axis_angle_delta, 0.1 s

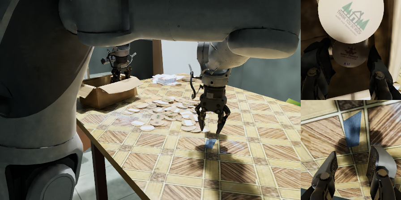R 316 -345 55, -1 0 -100, 23 -97 0, 45. L 521 223 69, 12 15 -98, 97 -22 8, 50. Camera -358 -626 405, 75 57 -33, 61 -80 -1

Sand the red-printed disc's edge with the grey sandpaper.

right position: 0.4 0.0 2.6; rotation: 0.09 -0.96 -0.26 0.6; gripper: 4.5
left position: 0.0 -0.1 -1.5; rotation: -0.50 0.57 -0.65 0.2; gripper: 3.4
